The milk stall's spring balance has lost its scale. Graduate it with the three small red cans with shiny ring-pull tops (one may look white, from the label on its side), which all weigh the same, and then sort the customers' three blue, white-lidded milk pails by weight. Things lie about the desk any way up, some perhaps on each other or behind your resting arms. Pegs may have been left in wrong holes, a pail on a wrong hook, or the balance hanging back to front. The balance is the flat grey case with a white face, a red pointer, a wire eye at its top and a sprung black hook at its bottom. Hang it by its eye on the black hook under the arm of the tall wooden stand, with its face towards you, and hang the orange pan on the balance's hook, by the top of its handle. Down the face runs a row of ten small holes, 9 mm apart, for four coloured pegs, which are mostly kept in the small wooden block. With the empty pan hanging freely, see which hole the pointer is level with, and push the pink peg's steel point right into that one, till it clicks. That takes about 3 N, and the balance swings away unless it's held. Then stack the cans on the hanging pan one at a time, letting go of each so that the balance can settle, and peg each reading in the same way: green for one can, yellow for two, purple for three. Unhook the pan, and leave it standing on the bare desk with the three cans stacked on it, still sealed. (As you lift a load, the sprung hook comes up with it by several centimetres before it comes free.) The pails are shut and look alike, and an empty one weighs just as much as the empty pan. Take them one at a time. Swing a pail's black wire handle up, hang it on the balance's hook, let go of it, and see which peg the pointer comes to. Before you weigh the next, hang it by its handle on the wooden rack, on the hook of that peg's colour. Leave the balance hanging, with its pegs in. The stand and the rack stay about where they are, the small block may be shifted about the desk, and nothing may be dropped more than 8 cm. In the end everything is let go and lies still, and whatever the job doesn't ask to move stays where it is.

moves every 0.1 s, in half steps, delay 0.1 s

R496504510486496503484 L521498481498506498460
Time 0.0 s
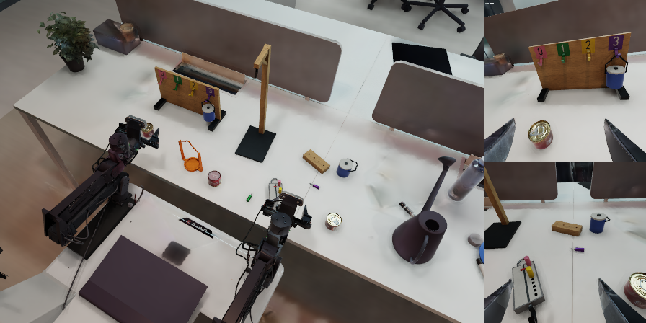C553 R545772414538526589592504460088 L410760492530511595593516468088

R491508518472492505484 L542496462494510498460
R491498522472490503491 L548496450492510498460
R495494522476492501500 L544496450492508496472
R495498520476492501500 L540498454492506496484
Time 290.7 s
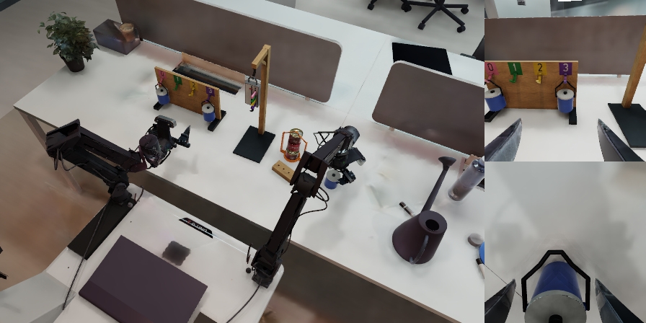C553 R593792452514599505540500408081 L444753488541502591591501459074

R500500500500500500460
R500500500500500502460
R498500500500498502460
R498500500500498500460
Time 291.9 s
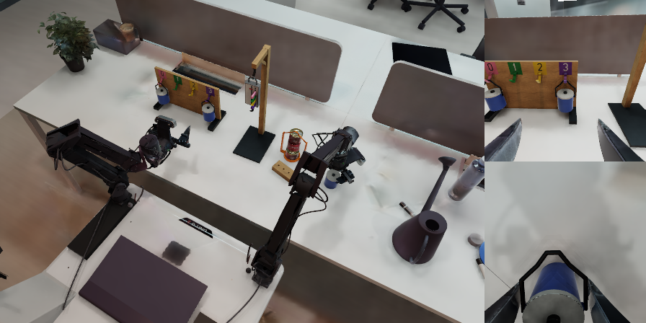C553 R593792452519598508540500408065 L444753488541502591591501459074

R506486500516502461490
R506472500518502459490
R508456502518502459490
R491436512520498457490
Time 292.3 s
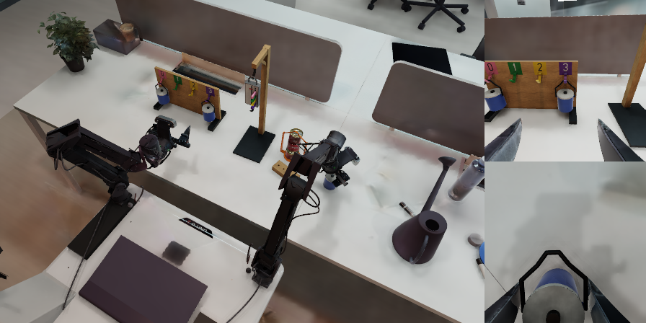C553 R592790450541590517541499409065 L444753488541502591591501459074

R481416523524494455490
R464418534524490459490
R456432536524486463490
R457446530519488469490
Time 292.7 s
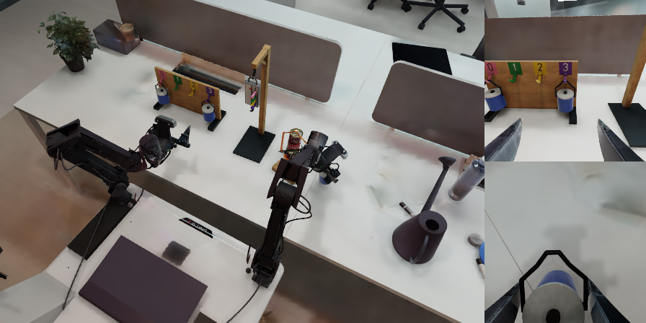C553 R584782453557577529547499412065 L444753488541502591591501459074

R455446530519488469490
R453440532523488469490
R457440530523490471490
R455438532525490471490
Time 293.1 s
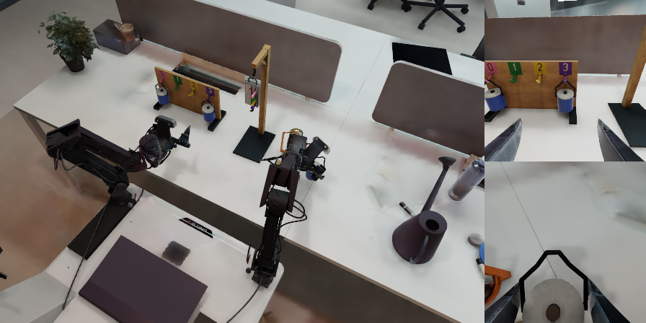C553 R572778457563566541557498418065 L444753488541502591591501459074

R451438532525490469490
R453438530525490471490
R451436530527490473490
R449436530529490475490
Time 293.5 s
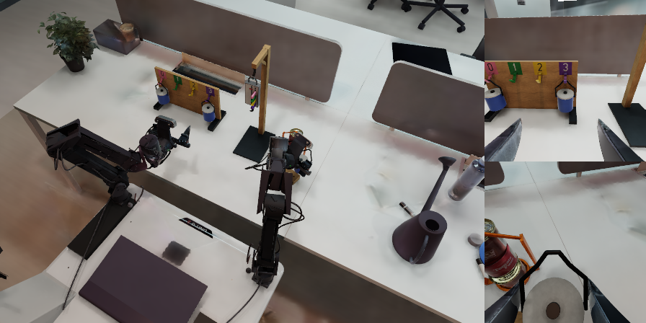C553 R560773461566553554565496424065 L444753488541502591591501459074

R451436528529490477490
R447436530531488477490
R445434528533490477490
R447434528533490479490
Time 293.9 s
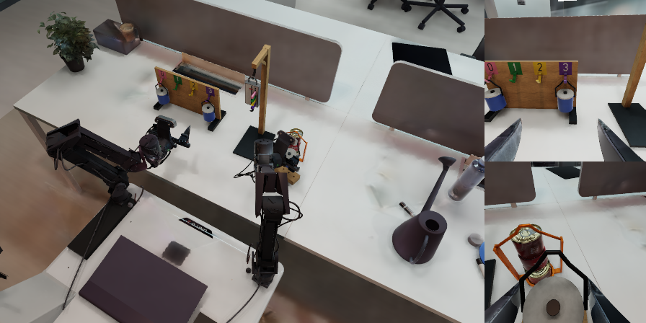C553 R548767465564537567573496432065 L444753488541502591591501459074

R445438528533490481490
R443442526531490481490
R443442524531490483490
R443440524533490483490
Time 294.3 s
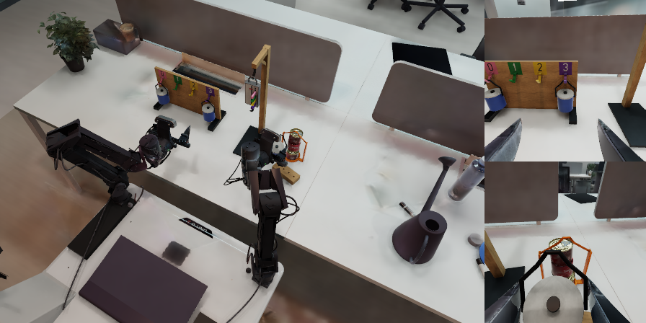C553 R535762470560521577580495440065 L444753488541502591591501459074

R441440523535488485490
R441442521533488487490
R439440521533488487490
R441442521532488489490
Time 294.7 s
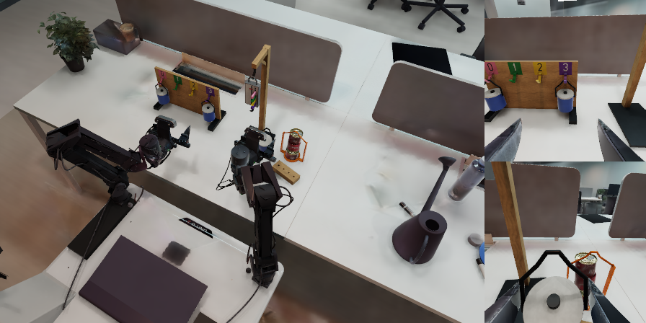C553 R523757474553504585585494447065 L444753488541502591591501459074

R447442518532488493490
R461446512528490495490
R468452511524492497490
R472456511522492497490
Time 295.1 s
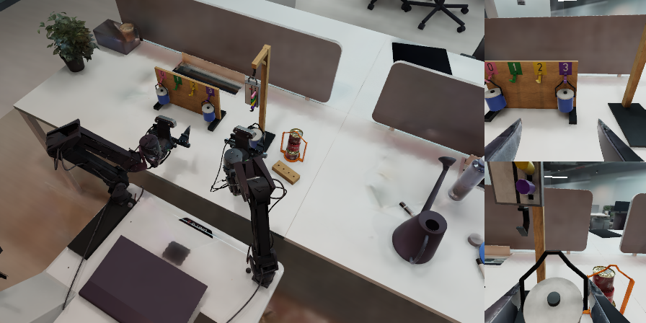C553 R514752477547491588588495453065 L444753488541502591591501459074

R474460509520492499490
R478462507518492499490
R480462507518494501490
R480464507518494501490
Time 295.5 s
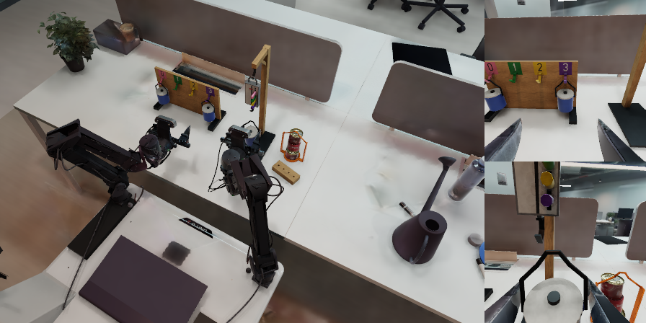C553 R510751479544486589589495455065 L444753488541502591591501459074

R480464505518494501490
R482464505518494499490
R484466503516494501490
R488468501514494501490
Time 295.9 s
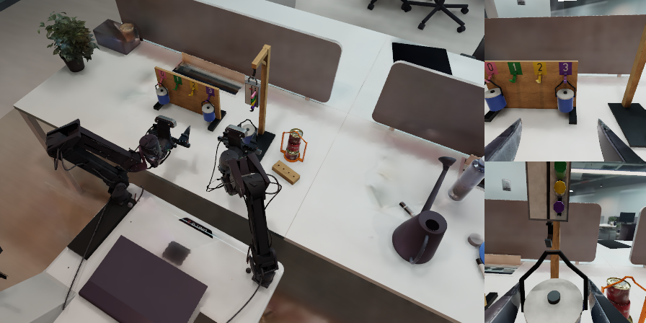C553 R508750480542483589590495457065 L444753488541502591591501459074

R492470502512496503490
R494470500512496503490
R496472500512496503490
R494472500512496503490
R494472500512496503490
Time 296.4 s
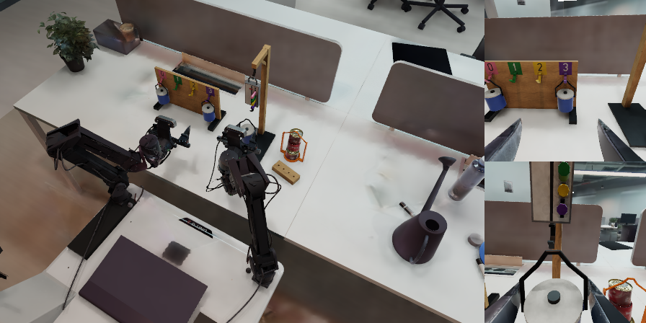C553 R507749480541482589590495457065 L444753488541502591591501459074

R496478500510498502490
R498486500
R498492500
hold
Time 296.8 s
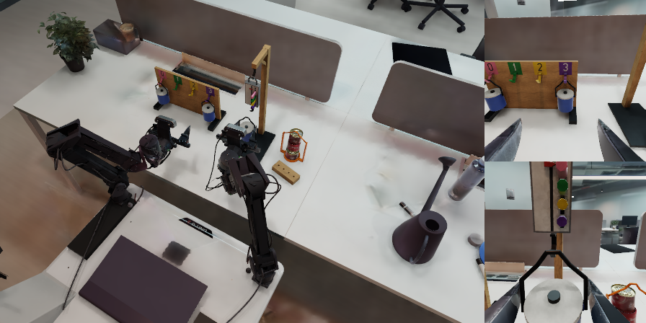C553 R507746480541478589591498458065 L444753488541502591591501459074

hold
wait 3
R507502526
R514504553
R519510563
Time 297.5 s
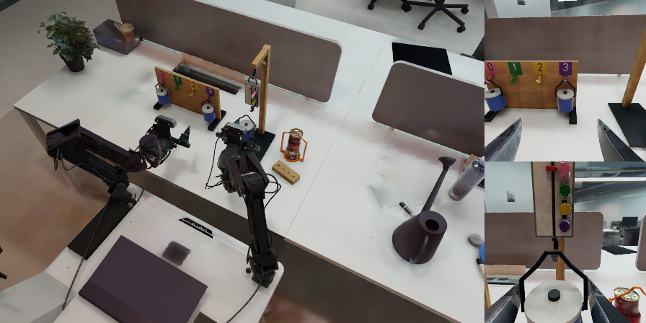C553 R507745483540476588591499458065 L444753488541502591591501459074

R523514559
R518520545
R513526535
R509534522
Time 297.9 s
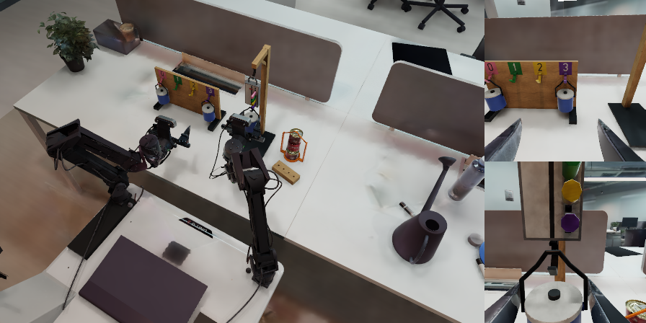C553 R511747493540477588591498458065 L444753488541502591591501459074

R505534512
R504528506
R504514502
R504514500
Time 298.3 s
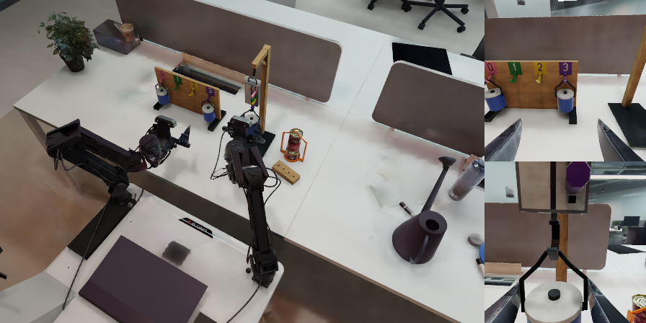C553 R511752495540477589591497459065 L444753488541502591591501459074

R504518500
R504524500
R504524502
R504524502
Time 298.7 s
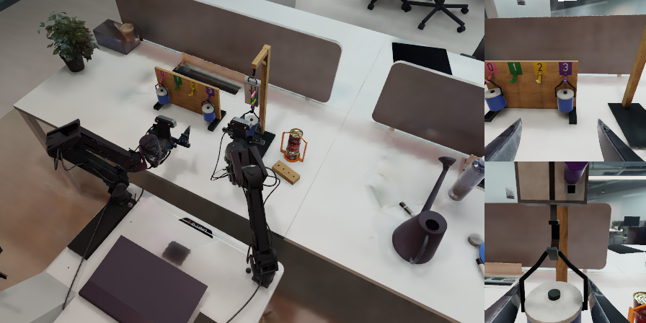C553 R511754495540477589591498459065 L444753488541502591591501459074

R504520500
R506516500
R506512500
R504514500
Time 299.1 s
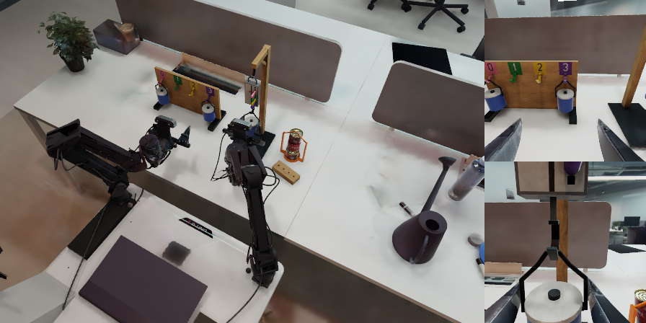C553 R511755495540476589591498459065 L444753488541502591591501459074

R504514500
R504514500
R504512500
R504510500
R504508500
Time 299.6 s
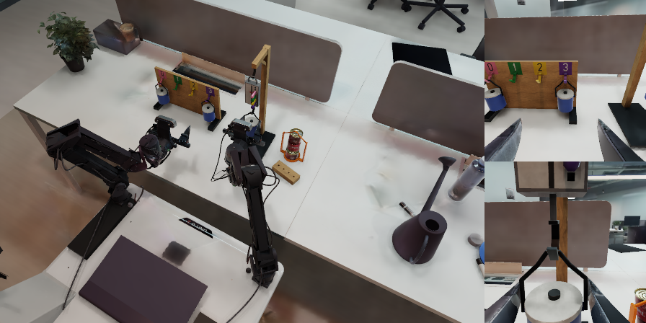C553 R512756495540477589591499459065 L444753488541502591591501459074

R502508500
R502504500
hold
hold
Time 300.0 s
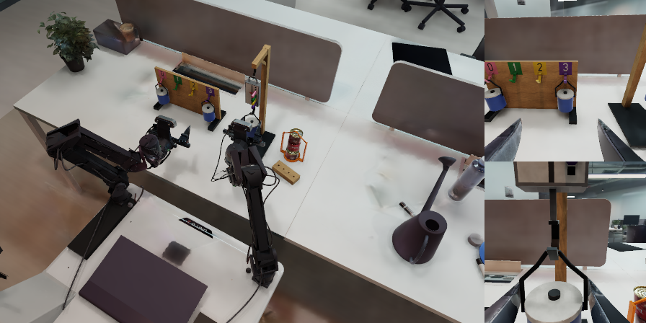C553 R512756495540478589591498458065 L444753488541502591591501459074

hold
hold
R500500500500500500519
R500500500500500500519
R500500500500500500516
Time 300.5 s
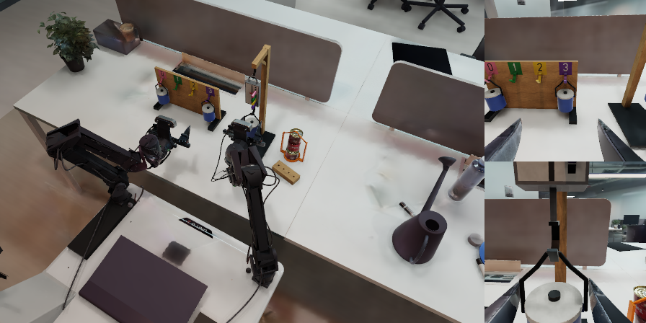C553 R512757495540478589591498458081 L444753488541502591591501459074

hold
hold
hold
hold
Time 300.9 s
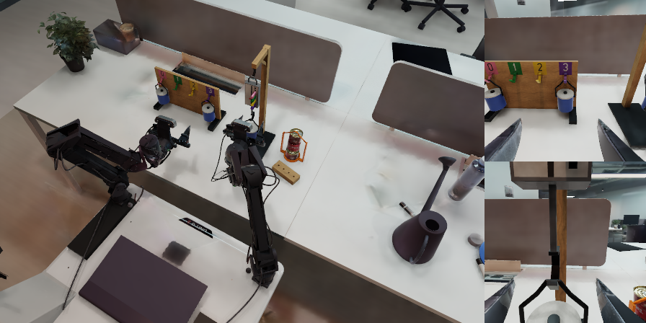C553 R512757495540478589591498458083 L444753488541502591591501459074

hold
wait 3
R489508474 L500500500500500500506
R476514447 L500500500500500500506
R493502434
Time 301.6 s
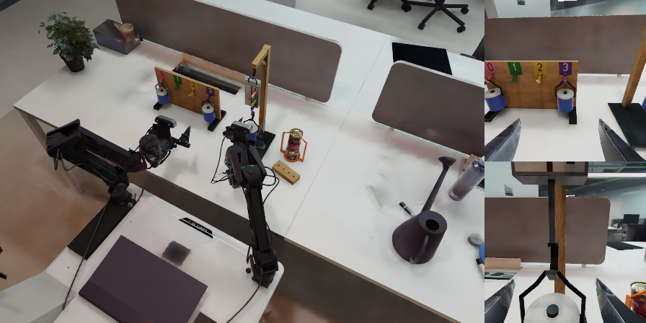C553 R510760491540479589591498459083 L444753488541502591591501459079

R521486431
R537484440
R544482452 L520502497
R552480460 L540504494
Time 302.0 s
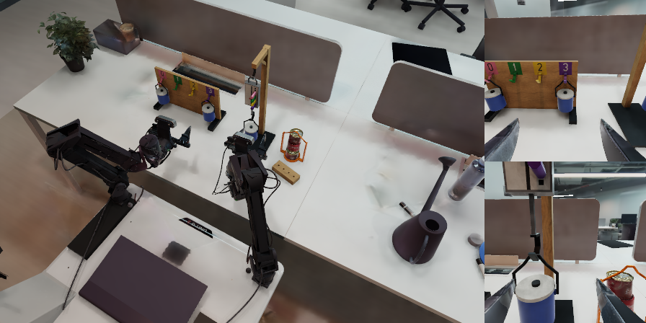C553 R514758480541479589591498458083 L444754488541503591591502459080

R558476462 L550500494
R535484477 L528496497
R533486477 L536498496500498496500
R539484470 L556502492498498498500
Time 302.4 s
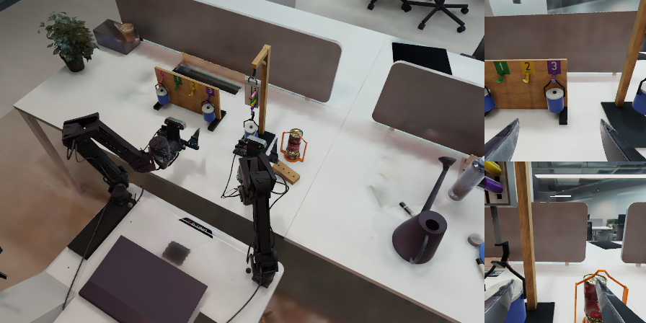C553 R524755473541478588590498457083 L453755487541503591591502459080

R558480462 L572504491
R535486475 L544500496
R533490477 L544502494498498498500
R541490472 L558504493
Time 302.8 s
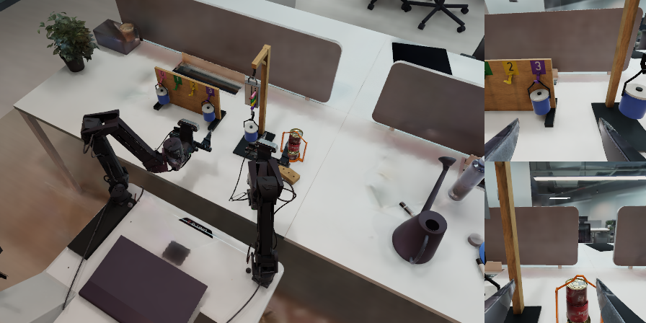C553 R533751467541477588590499457083 L464756485541504591591503459080

R558486464 L573508489496500500500
R535494477 L544506494
R533496479 L544506494
R541494472 L558510495496498502500
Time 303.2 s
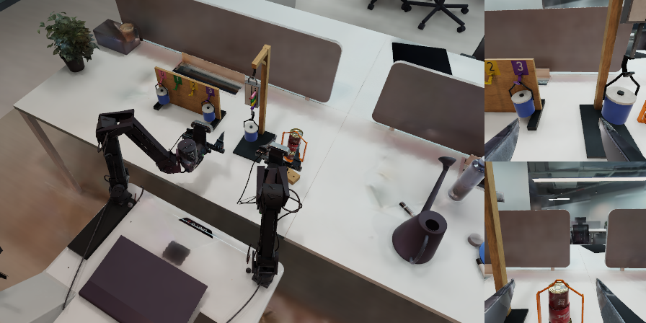C553 R543748461541477588591499458083 L477757484540505591591502460080

R556488464 L573510489
R533494477 L546510494
R533496479 L544510494
R539496476 L552508494496498502500
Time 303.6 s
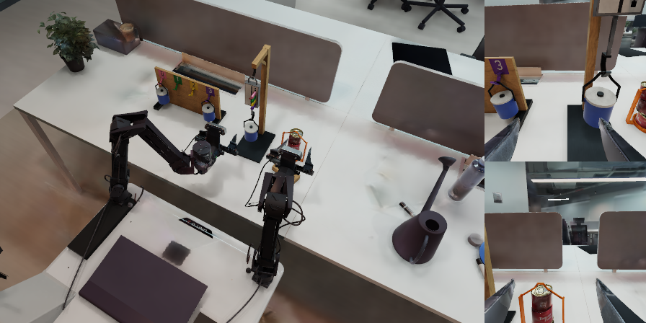C553 R552745455542476588590500457083 L488758482541507591591502459080

R545494472 L556508490
R535496477 L546510494
R517502489 L524508497
R512504493 L520504497
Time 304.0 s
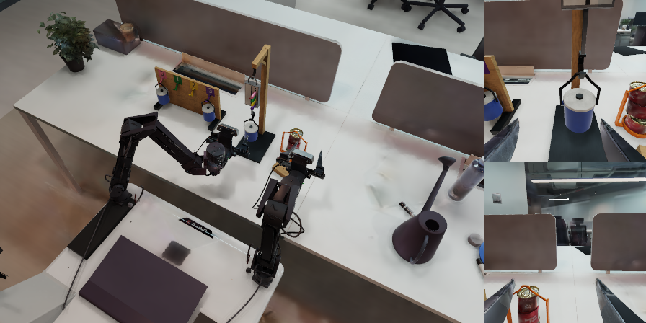C553 R560743450542476588590500457083 L498760481541509591591502459080

R514502491 L522502497
R519500489 L522504497
R514502493 L516504497
R510504494 L514502499498500500500
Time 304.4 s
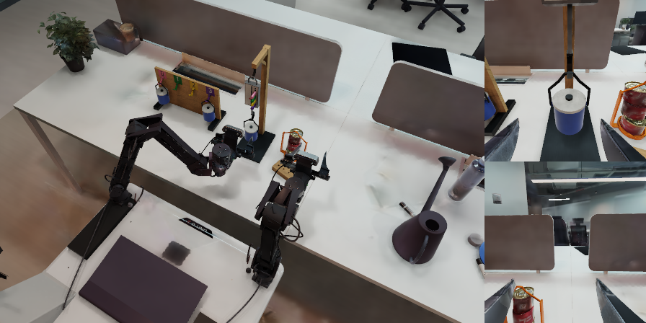C553 R563742448541477588591500458083 L502760480541509591591502459080

R510502494 L514502499
R510502494 L514504499
R510502494 L514504497
R506504496 L510502496
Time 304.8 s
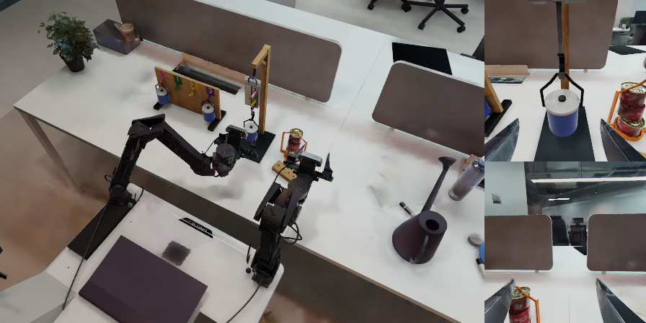C553 R565742447541477588591500458083 L505761480541509591591502459080

R502504500
R500504502
R500504500
R500504500
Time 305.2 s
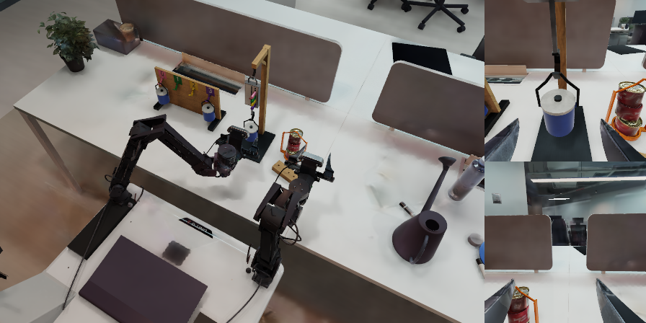C553 R566742446541477588591500458083 L506761480541510591591502458080

R500504500
R500504502
hold
hold
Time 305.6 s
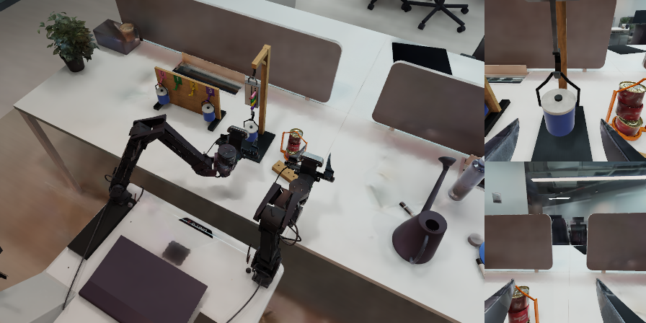C553 R566742446541477589591500458083 L506761480541510591591502459080

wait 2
L507502524
L512504543500504498500
L514508549
L511504526
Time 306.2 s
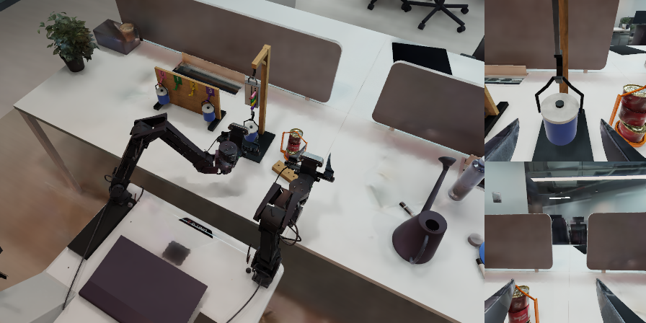C553 R566742446541478589591500458083 L507762485541510591591501459080

L513500517
L515498519
L513500521
L509502518
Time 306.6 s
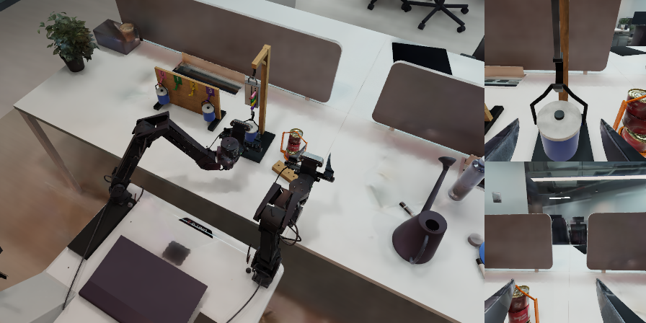C553 R566742446541478589591500458083 L509762489542509590591500458080

L509504514
L509504514
L507502514
L507502514
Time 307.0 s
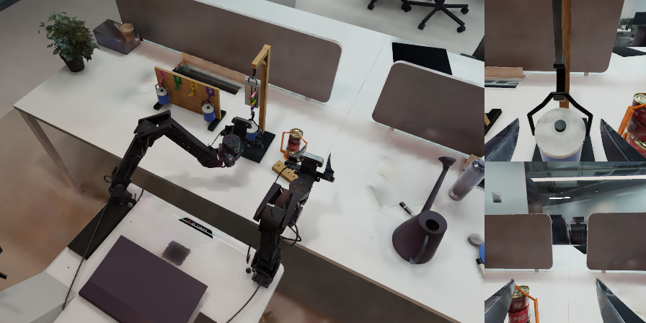C553 R566742446541478589591500458083 L510762492542509590591500458080

L508502510
L506502504
hold
hold
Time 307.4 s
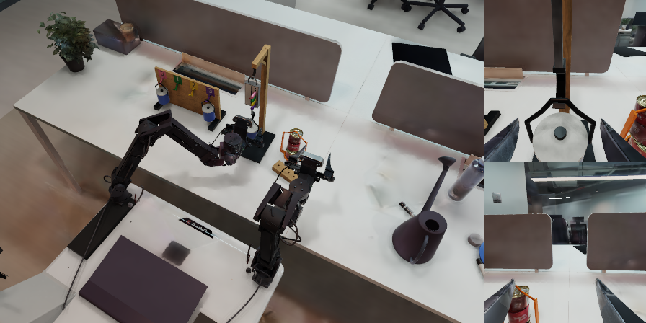C553 R566742446541478589591500458083 L511762494542510590591500458080

hold
L502502500502504500460
L502502500502502500460
L500500502502500500460
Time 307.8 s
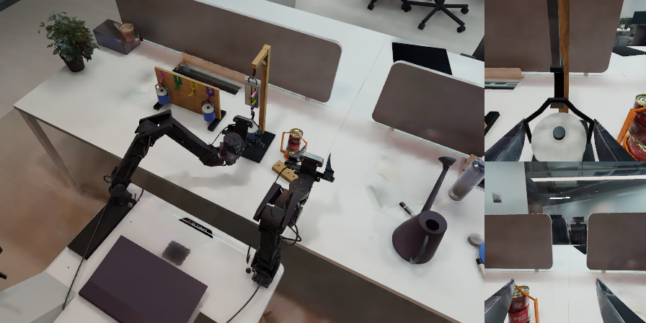C553 R566742446541478589591500458083 L511763494543509590590501457065

L498500502500500500460
L498498500500500498460
L500498500500500498460
hold
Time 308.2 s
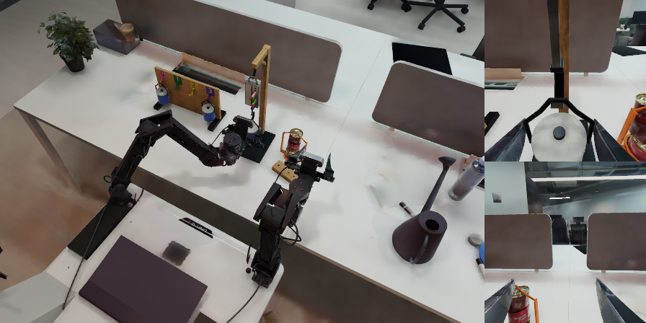C553 R566742446541478589591500458083 L511763494543509590590501457065

hold
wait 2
L500478498
L498456498
L500436498
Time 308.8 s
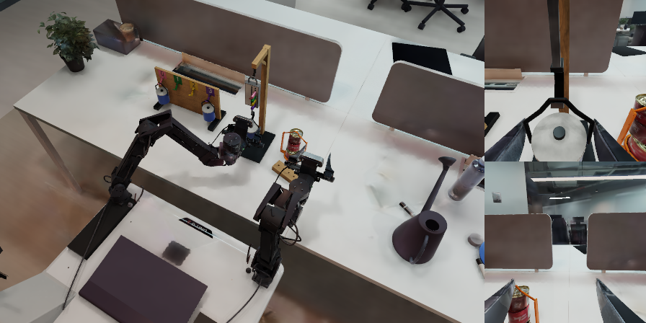C553 R566742446541478589591500458083 L511762494543509590590502457065

L500426498
L500428498
L500430498
L500450498
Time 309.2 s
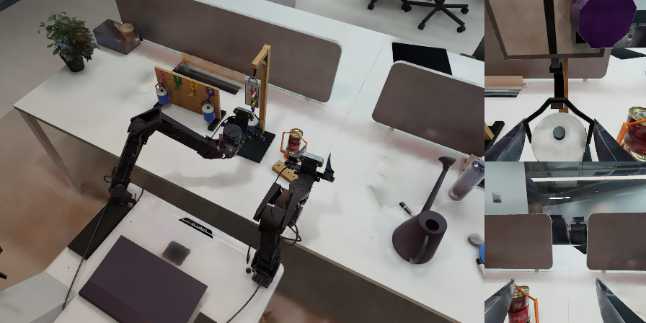C553 R566742446541478589591500458083 L511751494543511590590503456065

L498468498
L498478500
L498476500
L498476500502498494490
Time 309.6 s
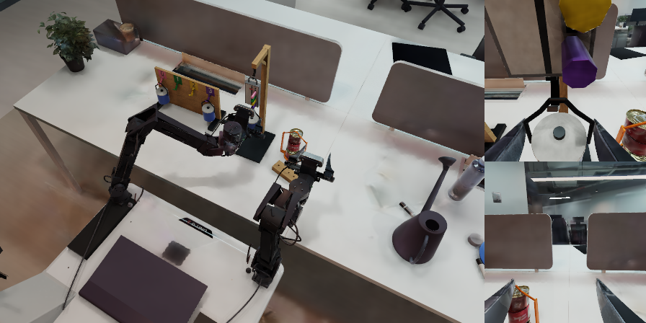C553 R566742446541478589591500458083 L512749494543511589590504456065

L498476500502498494490
L498478502500498494490
L500484502
L500492500
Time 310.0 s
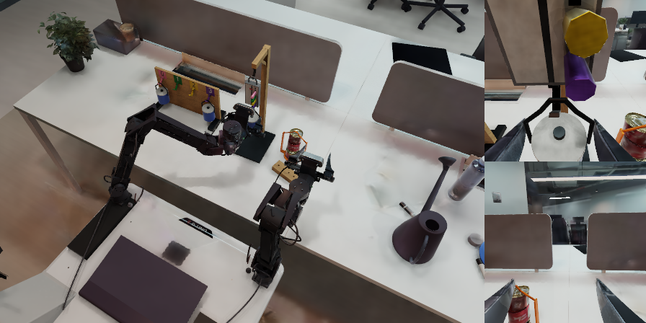C553 R566742446541478589591500458083 L512747494543510590590502457065

hold
hold
hold
L491502486
L483502473
